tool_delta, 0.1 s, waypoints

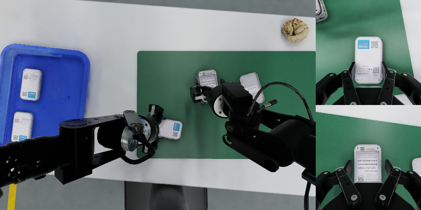R 158 663 76, -5 90 43, 99 0 14, 75. L 4 668 -66, 34 94 -5, -17 1 -99, 59. Camera 695, -1 100 1, 100 1 0

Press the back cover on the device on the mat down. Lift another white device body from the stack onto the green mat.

R497499501501499500501 L499503502499500498493
